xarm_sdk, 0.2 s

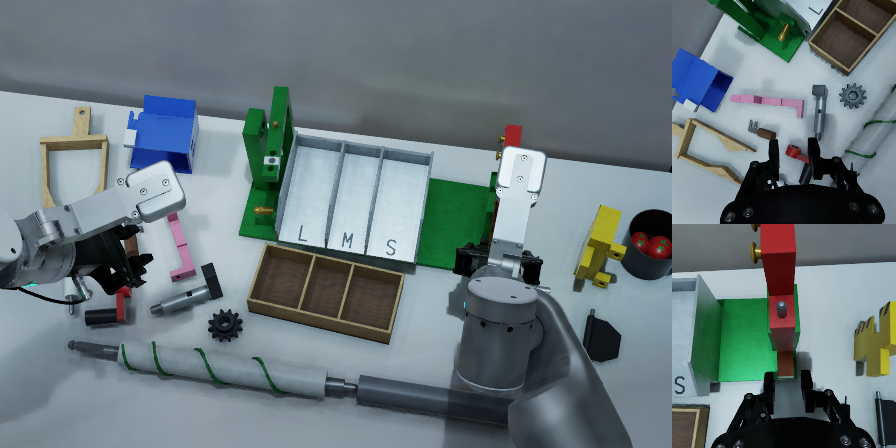R 623 -112 95, 70 -5 -71, -3 -100 5, 24. L 538 264 155, 51 -27 -82, -76 -59 -28, 26. Camera 103 -15 1043, 48 8 -87, 15 -99 0
right.set_servo_cartesian([623.1, -111.9, 94.6, 176.2, -44.9, 0.9])
right.set_gripper_position(289)
left.set_servo_cartesian([538.4, 263.8, 154.6, -161.1, -30.5, -61.7])
left.set_gripper_position(313)

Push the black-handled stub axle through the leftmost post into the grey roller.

right.set_servo_cartesian([622.9, -110.4, 95.2, 176.3, -44.9, 0.9])
right.set_gripper_position(282)
left.set_servo_cartesian([542.3, 257.3, 151.0, -160.0, -27.0, -70.8])
left.set_gripper_position(306)
